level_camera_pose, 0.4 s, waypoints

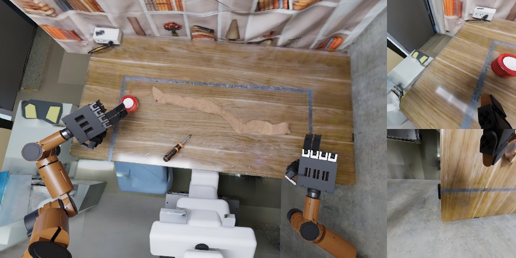R 504 919 44, 35 90 24, -62 42 -67, 106, tips -95 -60 160, -144 -171 147, -119 -192 145, -37 -91 43, -19 -109 35. L -416 939 209, -8 95 29, 44 -22 87, 116, tips -95 58 161, -151 180 143, -128 202 139, -37 90 42, -19 109 35. Camera 1059, -1 98 18, 100 1 0
R626730261535590524438542433106t500500500i500500500m500500500r500500500l500500500 L396735302492595529544478587116t500500500i500500500m500500500r500500500l500500500

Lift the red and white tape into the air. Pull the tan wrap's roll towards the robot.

R615732277551585511461534414105t501501500i501501500m501501500r500500499 L398737314509599505513494599115m501499500
